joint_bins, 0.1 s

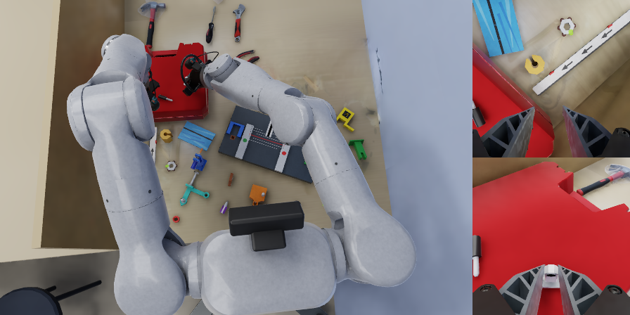R joints -2 -102 -57 -37 129 12 13, 614 160 127, 46 54 -70, 76 -64 0, 12. L joints -32 -85 97 -72 -54 -38 -44, 470 295 181, -10 9 -99, -73 67 13, 28. Camera 22 50 1057, 30 -3 -95, -10 -99 0

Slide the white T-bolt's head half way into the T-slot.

134 130 130 121 129 129 126 0 129 127 128 128 142 122 137 86
